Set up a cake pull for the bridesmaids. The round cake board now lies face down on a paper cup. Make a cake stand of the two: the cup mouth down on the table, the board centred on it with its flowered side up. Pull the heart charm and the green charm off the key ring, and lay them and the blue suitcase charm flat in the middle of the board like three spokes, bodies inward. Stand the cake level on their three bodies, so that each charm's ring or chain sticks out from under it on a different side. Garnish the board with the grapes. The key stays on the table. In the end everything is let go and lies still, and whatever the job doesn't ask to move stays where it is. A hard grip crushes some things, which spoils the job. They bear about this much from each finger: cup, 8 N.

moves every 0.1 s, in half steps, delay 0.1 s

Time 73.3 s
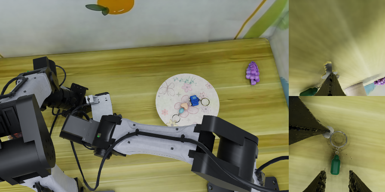C568 R468699306488586549597501522028 L461706320559581509532467589000

R494502515512514499500 L491516487493502507500
R494502515512510497500 L491516487493502507500
R492500515512508497500 L491516487493502507500
R492502515512508497500 L491516487493502507500
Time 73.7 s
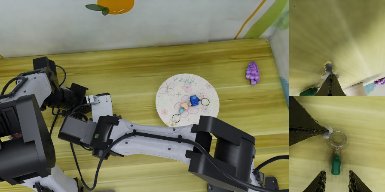C568 R468699306489586550598502519028 L461706320559581509532467589000

R494502513512506497500 L491516487493502507500
R499500510508504497500 L493516487493502507500
R501498506506502499500 L491516487493502507500
R499496506 L491516487493502507500
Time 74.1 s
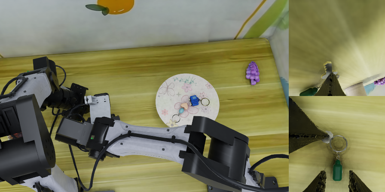C568 R468700308492584554599500516028 L461706320559581509532467589000

L491516487493500507500
L491516487493502507500
L491516487493502507500
L491516487495502508500
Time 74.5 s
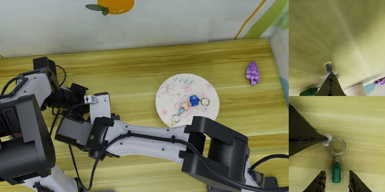C568 R468700308492583555599499515028 L461706320559581509532467589000

R498512498 L491516487493502507500
R498522496 L491516487493502507500
R501530494 L491516487493502507500
R503534494 L491516487493502507500
R505530494 L491516487493502507500
R506532497 L491516487493502507500
R504532496 L491516487493502507500
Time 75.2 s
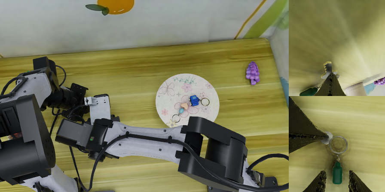C568 R468702308492583555599499516028 L461706320559581509532467589000

R504536496 L491516487493502507500
R504536496 L491516487493502507500
R504530496 L491516487493502507500
R504522496 L491516487493502507500
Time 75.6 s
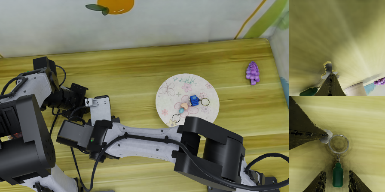C568 R467704308492583555599499516028 L461706320559581509532467589000

R505518494 L491516487493502507500
R507518495 L491516487493502507500
R507518495 L491516487493502507500
R509518495 L491516487493502507500
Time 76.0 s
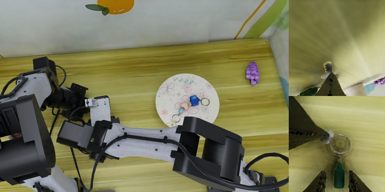C568 R467705308492583555599499516028 L461706320559581509532467589000

R504514496 L491516487493502507500
R500508498 L491516487493502507500
L491516487493502507500
L491516487493502507500
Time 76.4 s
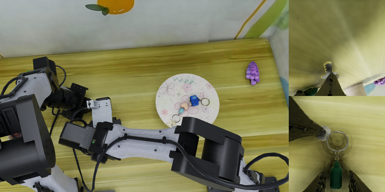C568 R468707308492583555599499516028 L461706320559581509532467589000

L493516487493502507500
L493516487493502507500
L491516487493502507500
R502502498500500500478 L491516487493500507500
R502502498500500500478 L491516487493500507500
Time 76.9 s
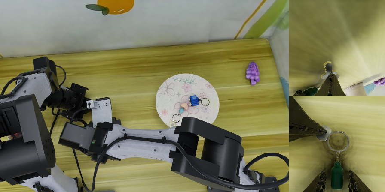C568 R468707308492583555599499516022 L461706320559581509532467589000

R502500498498500500490 L491516487493502507500
R502500500498500500495 L491516487495502508500
R502500500498500500495 L491516487495502508500
R502500498498500500495 L491516487493502507500
L491516487493502507500
L491516487493502507500
R507498491 L491516487493502507500
R510496483 L491516487493502507500
R515488475 L491516487493502507500
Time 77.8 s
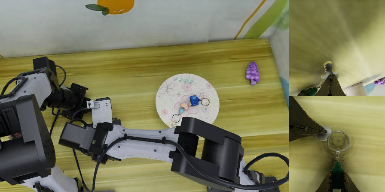C568 R468707308492583555599500515012 L461706320559580509532467589000

R517480470 L491516487493502507500
R525452473498496498490 L491516487493502507500
R530422479498494496490 L491516487493502507500
R550392502498488498490 L491516487493502507500
